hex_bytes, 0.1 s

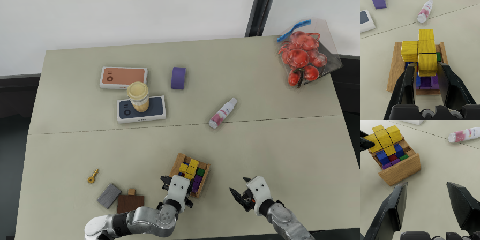R 161 936 226, -56 49 67, 80 8 60, 49. L 5 937 246, 36 49 80, 92 -2 -39, 23. Camera 1058, -2 90 43, 100 2 0

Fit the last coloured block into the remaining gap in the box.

7EF8157F27D77ED7E16347E57FF8168167F480BDFF
